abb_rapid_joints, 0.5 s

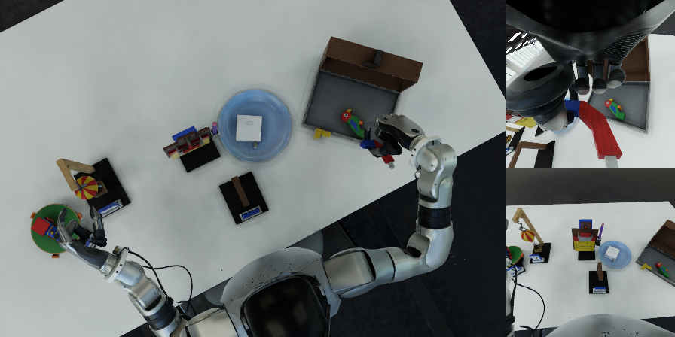R joints 21 -62 -43 -7 5 5 68, 205 -296 187, -3 72 -69, -95 20 25, 15, tips -4 -75 134, -5 -104 131, 5 -76 88, 19 -80 86, 30 -85 75. L joints 8 25 21 -31 -5 17 19, 303 286 274, 90 -41 15, 32 85 41, 41, tips -5 69 137, -6 124 135, 7 79 84, 22 81 85, 36 82 77. Camera 183 -22 1339, 6 -3 -100, -40 -92 0
T_ROB_R: MoveAbsJ [21.5,-62.1,-43.4,-7.1,5.5,5.4,68.0], vmax, fine, tool0;
T_ROB_R: g_MoveTo 14.6;
T_ROB_R: Set_thumb [-3.9,-75.2,134.1];
T_ROB_R: Set_index [-4.7,-104.0,131.3];
T_ROB_R: Set_middle [5.1,-76.0,87.5];
T_ROB_R: Set_ring [19.3,-79.6,85.6];
T_ROB_R: Set_little [30.3,-84.8,75.2];
T_ROB_L: MoveAbsJ [8.2,24.5,21.3,-30.9,-5.3,16.5,19.4], vmax, fine, tool0;
T_ROB_L: g_MoveTo 41.0;
T_ROB_L: Set_thumb [-4.7,69.4,136.6];
T_ROB_L: Set_index [-5.6,124.3,134.9];
T_ROB_L: Set_middle [6.7,78.7,84.4];
T_ROB_L: Set_ring [21.6,81.0,84.6];
T_ROB_L: Set_little [35.6,81.8,77.0];

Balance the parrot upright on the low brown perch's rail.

T_ROB_R: MoveAbsJ [5.4,-71.8,-32.3,-1.2,24.1,17.0,76.2], vmax, fine, tool0;
T_ROB_R: g_MoveTo 0.0;
T_ROB_R: Set_middle [5.1,-75.9,87.7];
T_ROB_R: Set_little [30.3,-84.9,75.1];
T_ROB_L: MoveAbsJ [-2.3,20.9,7.2,-32.9,11.3,11.2,33.0], vmax, fine, tool0;
T_ROB_L: g_MoveTo 38.5;
T_ROB_L: Set_little [35.6,81.9,76.9];
